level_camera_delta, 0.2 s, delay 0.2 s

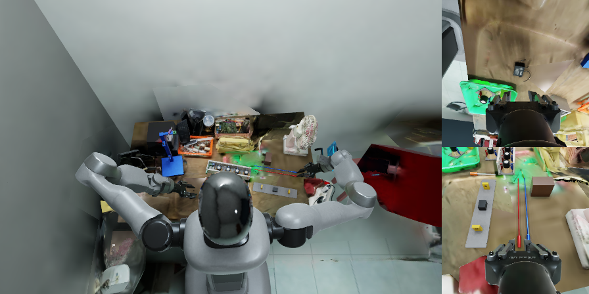R 428 1467 638, -56 82 10, 19 0 98, 20. L -182 1435 525, 61 78 15, -29 5 96, 42. Camera 1502, -2 87 49, 100 2 0

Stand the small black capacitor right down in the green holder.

R500500500500500500500 L473509492505509494501
